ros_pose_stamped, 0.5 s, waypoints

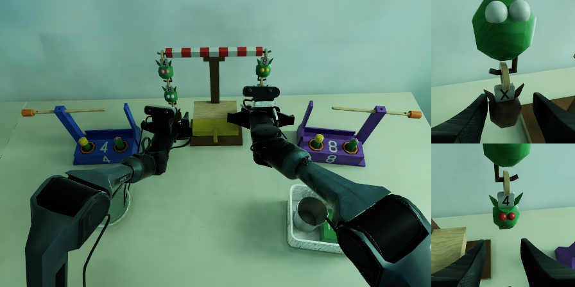R 522 -118 183, 86 -5 -50, -6 -100 -1, 42. L 570 116 106, 94 -18 -30, -19 -98 1, 56. Camera 16 -12 766, 56 1 -83, 0 -100 -2
right_pose: {position: {x: 0.5224, y: -0.1185, z: 0.1830}, orientation: {x: 0.867, y: -0.029, z: 0.498, w: 0.011}}
right_gripper: {position: 0.0425}
left_pose: {position: {x: 0.5698, y: 0.1160, z: 0.1060}, orientation: {x: 0.804, y: -0.073, z: 0.588, w: 0.059}}
left_gripper: {position: 0.0560}

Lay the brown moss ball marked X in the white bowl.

right_pose: {position: {x: 0.5225, y: -0.1183, z: 0.1832}, orientation: {x: 0.866, y: -0.028, z: 0.498, w: 0.011}}
right_gripper: {position: 0.0435}
left_pose: {position: {x: 0.5717, y: 0.1198, z: 0.0990}, orientation: {x: 0.809, y: -0.076, z: 0.580, w: 0.055}}
left_gripper: {position: 0.0557}
